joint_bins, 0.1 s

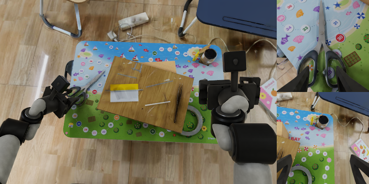R joints 6 19 3 -119 5 63 -1, 576 -291 237, 71 -14 -69, 1 -98 21, 89. L joints -13 4 9 -42 -29 -4 -41, 581 185 29, 52 -46 -72, -67 -74 0, 41. Torso joints 321. Base. Camera 379 -70 732, 31 1 -95, 4 -100 0

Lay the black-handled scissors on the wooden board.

127 128 129 127 128 129 128 252 128 126 133 128 122 128 127 116 126 128 128 128
